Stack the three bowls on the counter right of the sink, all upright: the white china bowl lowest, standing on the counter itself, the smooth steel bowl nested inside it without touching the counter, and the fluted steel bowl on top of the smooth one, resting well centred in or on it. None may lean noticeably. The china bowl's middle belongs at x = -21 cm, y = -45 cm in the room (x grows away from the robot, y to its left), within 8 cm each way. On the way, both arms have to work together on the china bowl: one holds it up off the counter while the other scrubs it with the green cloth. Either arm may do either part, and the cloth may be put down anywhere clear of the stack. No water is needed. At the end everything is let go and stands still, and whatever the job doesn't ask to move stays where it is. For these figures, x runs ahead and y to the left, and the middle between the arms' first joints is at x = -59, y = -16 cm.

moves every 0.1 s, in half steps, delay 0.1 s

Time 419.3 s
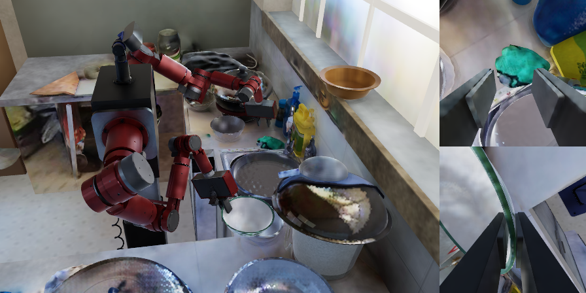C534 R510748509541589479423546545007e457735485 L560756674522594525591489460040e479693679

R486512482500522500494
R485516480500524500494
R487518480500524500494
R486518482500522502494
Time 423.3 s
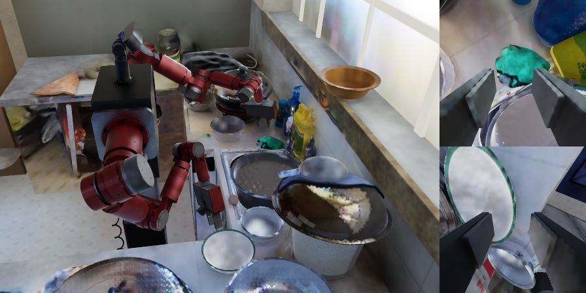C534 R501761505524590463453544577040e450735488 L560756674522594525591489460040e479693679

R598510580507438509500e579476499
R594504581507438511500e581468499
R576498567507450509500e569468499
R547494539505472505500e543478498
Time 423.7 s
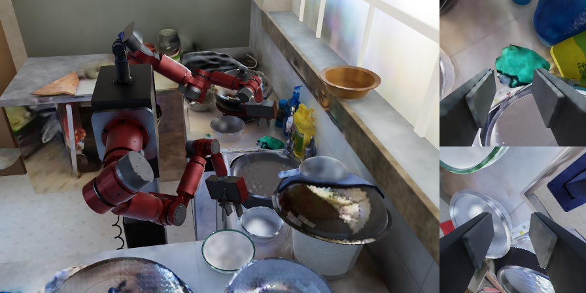C534 R519763522529594481420534549040e464730488 L560756673522594525591489460040e479693679

R520496513502490500500e518492498
R506498501
hold
hold
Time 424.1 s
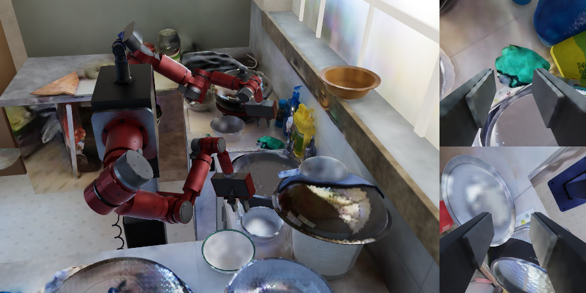C534 R523763526529594485416533543040e469728488 L560756673522594525591489460040e479693679

hold
R504512499
R508524497
R508526497
R508526497
R506526497
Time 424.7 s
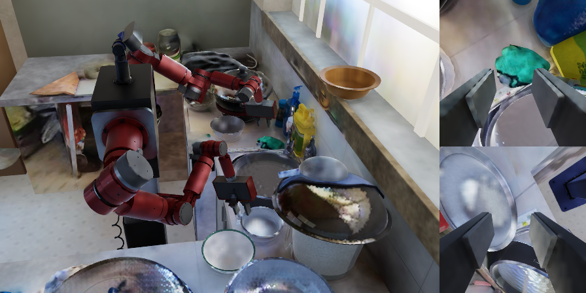C534 R525767526530594485416533543040e469729487 L560756673522594525591489460040e479693679

R506528497
R505518497e510500489
R503506496500502502460e511498491
R505500497500502500460
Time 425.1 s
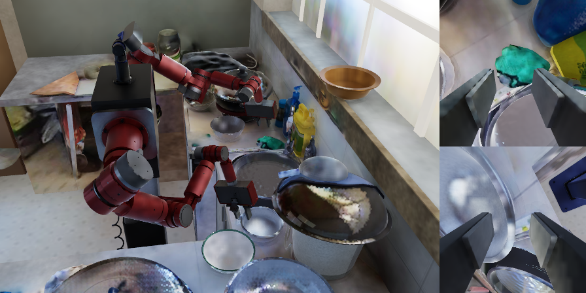C534 R526771525529595485416532543032e469729485 L560756673522594525591489460040e479693679

R500500500500500500477
hold
hold
hold
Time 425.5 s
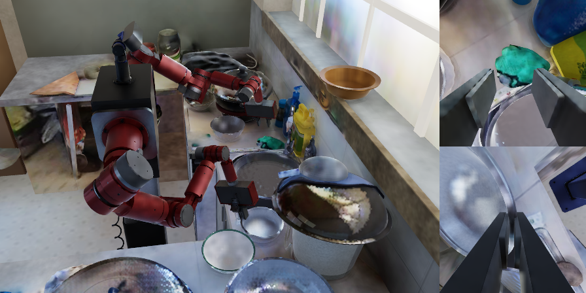C534 R527771525529595485416532543005e470728486 L560756673522594525591489460040e479693679

R494456517
R489412535
R492394547
R492396545
R494438527
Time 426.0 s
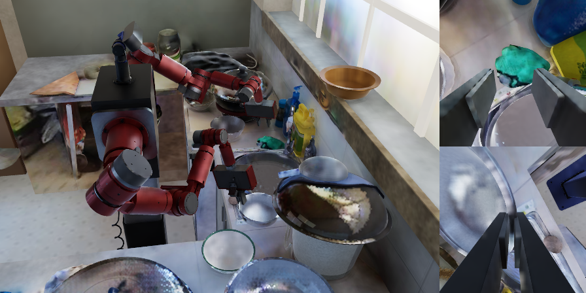C534 R524754531528595484416532543005e473722493 L560756673522594525591489460040e479693679

R500484512e512488502
Re509498493
R503498496
hold
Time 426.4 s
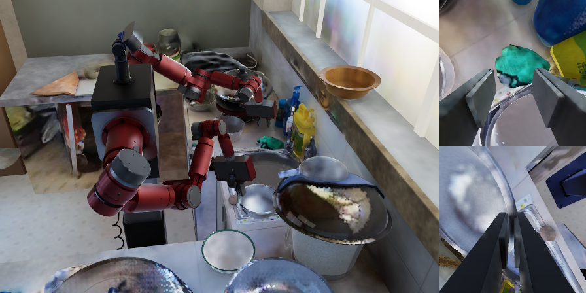C534 R524750534528595485416532543005e476718495 L560756673522594525591489460040e479693679

hold
hold
hold
R496498487500510498496e496504499
R487492450502536498496e482518496
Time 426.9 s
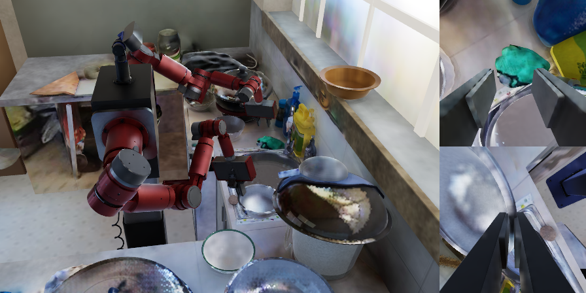C534 R524749533529594484417533545005e475719495 L560756673522594525591489460040e479693679

R468490407504564499496e469530494
R445496382504584499496e457538492
R428504373502590502496e452538494
R424508391499580506496e456530494
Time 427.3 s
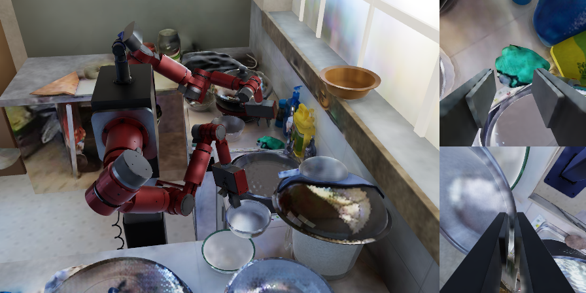C534 R515747511519594472452534581005e469725494 L560756673522594525591489460040e479693679

R444506434499552506496e472518496
R477504477502518502496e488506498
R496502497
hold
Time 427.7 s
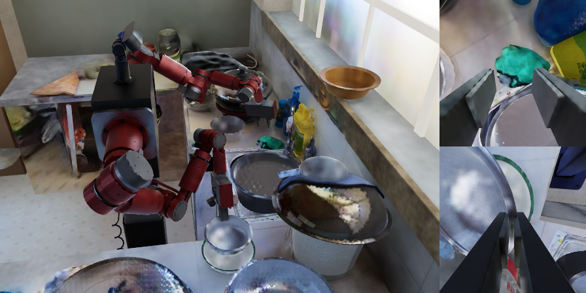C534 R506748499507595468479532592005e463729493 L560756673522594525591489460040e479693679

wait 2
R500512500
R500524500
R498528500
R498528500
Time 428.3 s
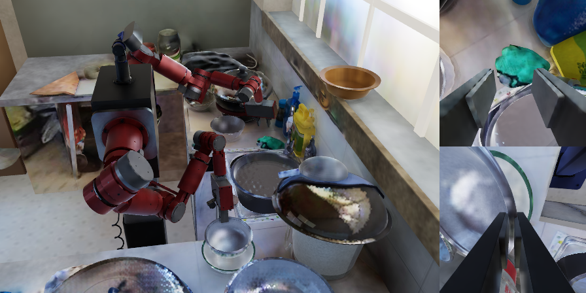C534 R506751499508595469478532592005e462730492 L560756673522594525591489460040e479693679

R498528498498502502496
R498520498
R498520498
R500526500
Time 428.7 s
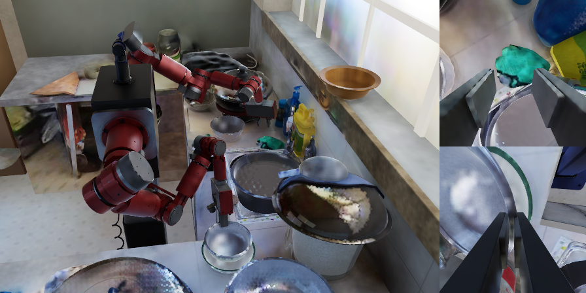C534 R506756499507594468479533592005e460731491 L560756673522594525591489460040e479693679

R498528500
R498528498
R498526498e498510482
R498520498e502508482
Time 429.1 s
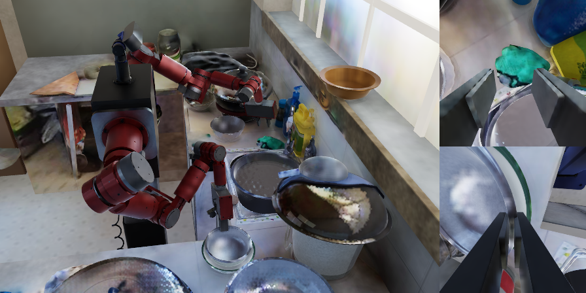C534 R506762499507595468479533592005e458733489 L560756673522594525591489460040e479693679

R501508496498500500514
R500502498500500500512
hold
hold
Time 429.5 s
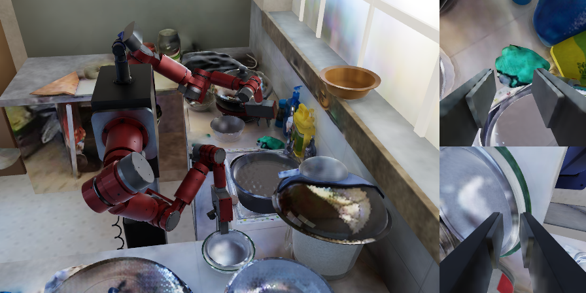C534 R506764499507594468479533592017e458734487 L560756673522594525591489460040e479693679

hold
hold
R499476508500500500523
R496454518500500500523
R499446522500500498508
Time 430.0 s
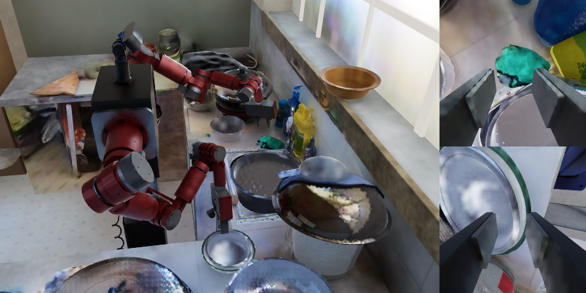C534 R505761500506594467479533592036e459733489 L560756673522594525591489460040e479693679

R499446522
R500470514
R501492506
hold
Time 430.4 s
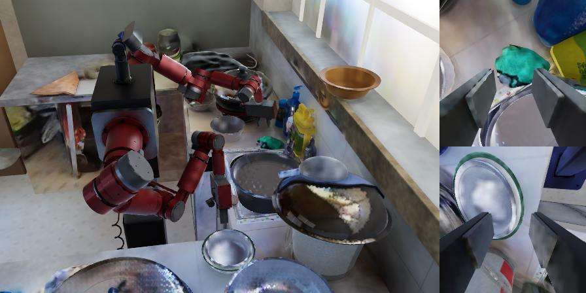C534 R505753503507594467479533592040e462729493 L560756673522594525591489460040e479694679

hold
L499500494e498506500
L495504475498502498500e495520493
L493510449495502493500e490538485
L487512432493498491500e483554474
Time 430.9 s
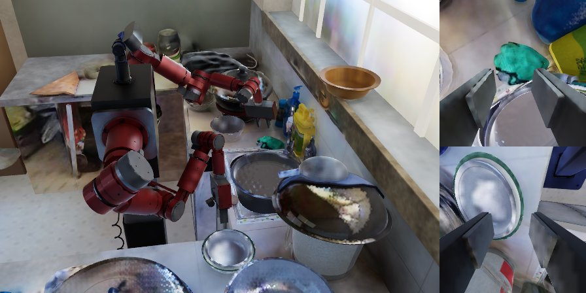C534 R505752503507594467479533592040e462729493 L559756670524594524590487459040e478697678

L480510423491494489500e477566463
L475504420486490484500e467576457
L467498431482482481500e458584452
L456496452480470481500e449584445
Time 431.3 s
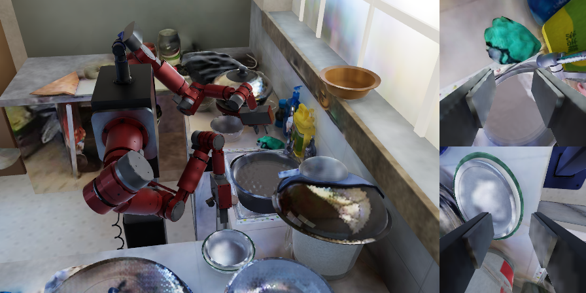C534 R505752503507594467479533592040e462729493 L555756655533592519591474468040e473711670

L443494476476458481500e440582439
L427498506474448484500e432576438
L411506532475440489500e426568437
L396516550477434493500e424558439
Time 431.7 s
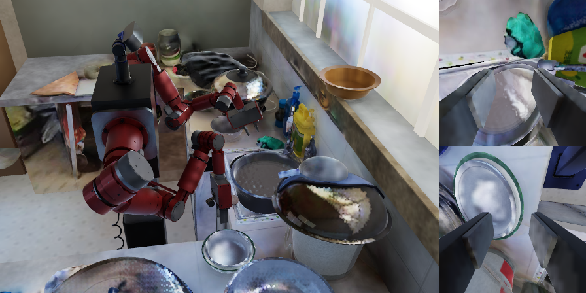C534 R505752503507594467479533592040e462729493 L542754655540590518591459506040e460728658

L379526562478432499500e423548443
L370530563482434502500e428538448
L371532559485436504500e434528453
L385530547487446506500e447518460
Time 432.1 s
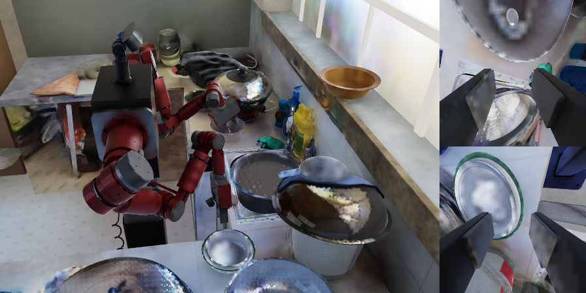C534 R505752503507594467479533592040e462729493 L515758670530592524573461556040e444737646

L411522530491460505500e461512473
L446512515495476503500e476506485
L479506505498492502500e493502493
hold
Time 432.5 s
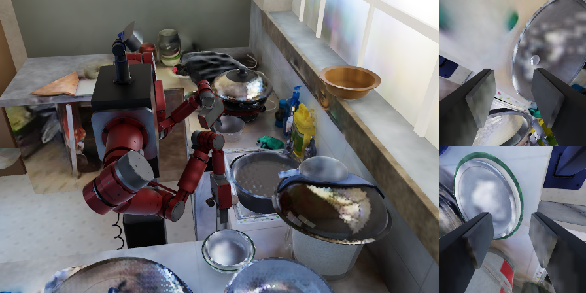C534 R505752503507594467479533592040e462729493 L499762676521594526558467575040e437740641

hold
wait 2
L504510503
L507522505
L505526507
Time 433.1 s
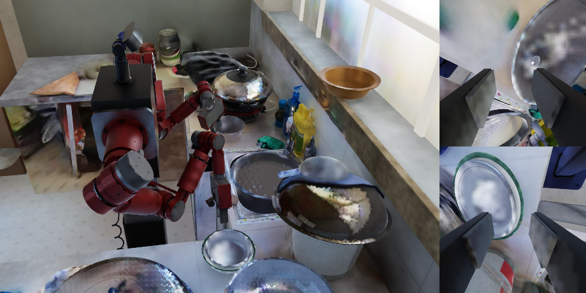C534 R505752503507594467479533592040e462729493 L499764676521594525557467575040e436740641

L505526509
L505526509
L505526509e493500491
L505526509e496498487
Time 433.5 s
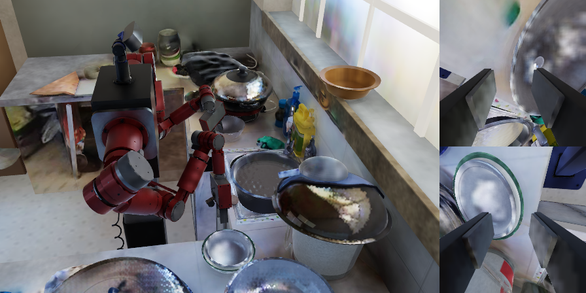C534 R505752503507594467479533592040e462729493 L501769678521594526557467575040e434741642

L503524505
L502512502500502502460
L500502502500502502460
L500500502500500500478
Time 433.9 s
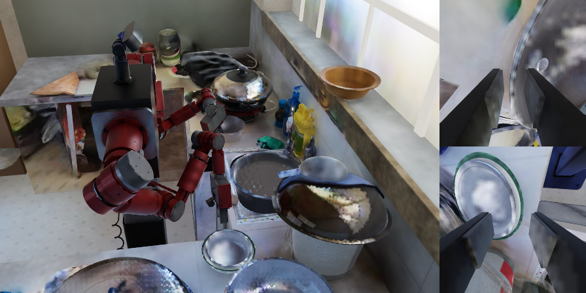C534 R505752503507594467479533592040e462729493 L502773679521595525558467575012e433741640

L500500500
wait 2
L489480474
L480460451
L480454441
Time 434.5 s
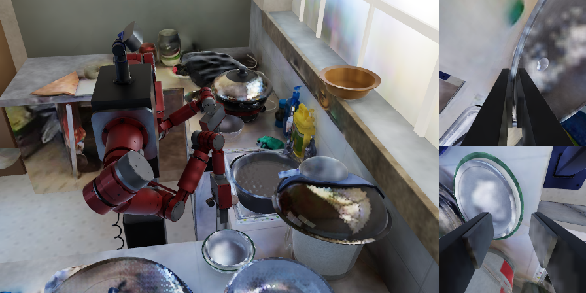C534 R505752503507594467479533592040e462729493 L500770675520595526558467575003e433741638

L478454438
L489476464
L499496490
hold
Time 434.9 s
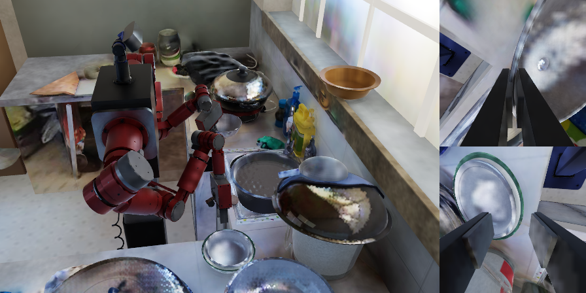C534 R505752503507594467479533592040e462729493 L496763666521595525558467574003e433739632

hold
L507498495500504500498e502500502
L525498481498518498498e507500507
L548494462496538497498e515498512
L562490442496554497498e526496518
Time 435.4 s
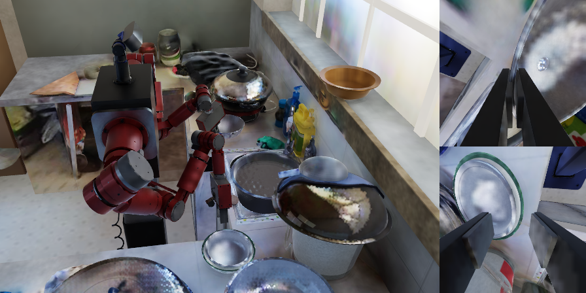C534 R505752503507594467479533592040e462729493 L500763663524595521566468568003e435739633

L571486425499566496498e529496524
L571484411499576496498e534494529
L564484402501584496498e538490531
L552484396503588496498e540488532
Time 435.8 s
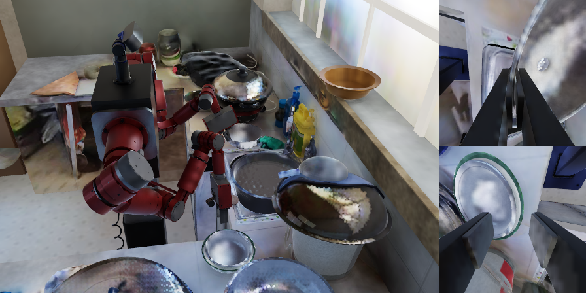C534 R505752503507594467479533592040e462729493 L516760644533594503591467525003e441738638

L536486396503586496498e540486532
L521488402503584496498e540484534
L506492412504580499498e540482532
L496496425504570501498e536480529
